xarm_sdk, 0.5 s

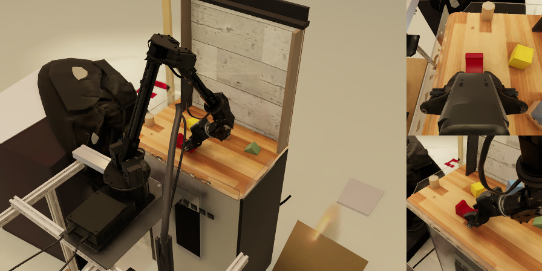R 244 0 25, -1 69 -72, 100 1 0, 29. Camera -514 -550 798, 65 44 -62, 56 -83 0
arm.set_servo_cartesian([244.3, 0.4, 25.0, -179.6, -43.5, 90.1])
arm.set_gripper_position(478)

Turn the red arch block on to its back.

arm.set_servo_cartesian([245.8, -1.5, 22.3, -180.5, -45.5, 89.7])
arm.set_gripper_position(185)
